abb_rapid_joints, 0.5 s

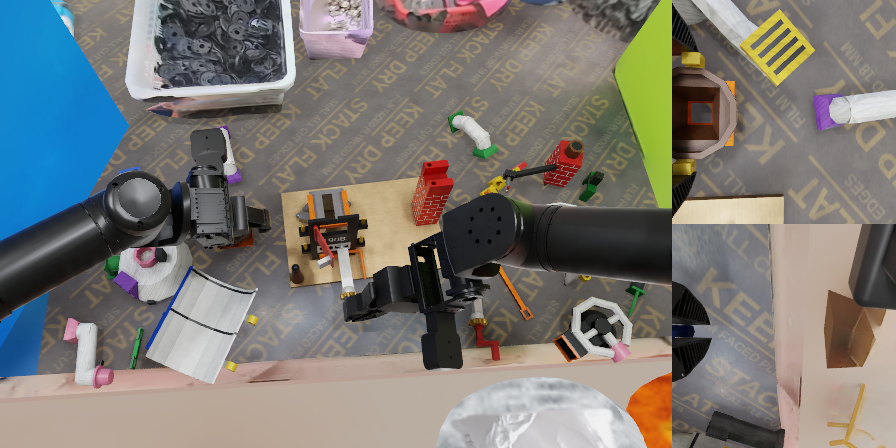R joints -118 -31 143 -106 16 -25 5, 366 -28 60, -6 58 -81, -10 81 58, 10. L joints -88 45 -98 -93 150 28 67, 518 183 47, 26 3 -97, 13 -99 0, 89. Camera 146 3 873, 42 0 -91, 0 -100 0
T_ROB_R: MoveAbsJ [-118.2,-31.5,143.3,-106.0,15.9,-24.9,5.1], vmax, fine, tool0;
T_ROB_R: g_MoveTo 10.2;
T_ROB_L: MoveAbsJ [-88.0,44.8,-98.5,-92.6,149.7,27.9,67.1], vmax, fine, tool0;
T_ROB_L: g_MoveTo 88.8;

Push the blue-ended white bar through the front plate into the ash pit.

T_ROB_R: MoveAbsJ [-117.5,-30.2,142.8,-102.8,15.4,-26.5,4.4], vmax, fine, tool0;
T_ROB_R: g_MoveTo 0.0;
T_ROB_L: g_MoveTo 48.0;
